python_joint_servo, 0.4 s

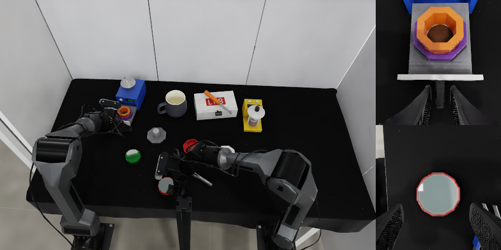R joints 59 99 -61 13 36 -33, 165 46 56, 4 41 -91, 100 -10 0, 74. L joints -4 99 -55 -10 19 16, 406 274 26, 50 -9 -86, -17 -99 0, 21. Camera -243 -19 961, 58 1 -81, 2 -100 0
right.servo_j([1.038, 1.725, -1.069, 0.223, 0.631, -0.584])
right.gripper.move(0.074)
left.servo_j([-0.062, 1.729, -0.959, -0.174, 0.326, 0.279])
left.gripper.move(0.021)

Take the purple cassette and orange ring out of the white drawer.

right.gripper.move(0.075)
left.servo_j([-0.062, 1.727, -0.963, -0.169, 0.338, 0.274])
left.gripper.move(0.022)
